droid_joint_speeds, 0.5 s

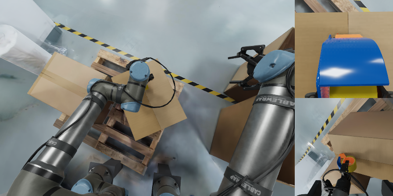R joints -109 -108 -67 -99 133 42, 590 -356 815, 17 65 -74, -85 -28 -44, 87. L joints -98 -108 -102 -52 97 -39, 588 14 550, 19 11 -98, 52 -86 0, 70. Camera 335 -105 1322, 21 9 -97, 13 -99 -6

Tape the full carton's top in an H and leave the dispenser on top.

[0.00, 0.00, 0.00, 0.00, 0.00, 0.00, 0.00, -0.06, 0.07, -0.07, -0.02, 0.01, -0.07, 0.66]
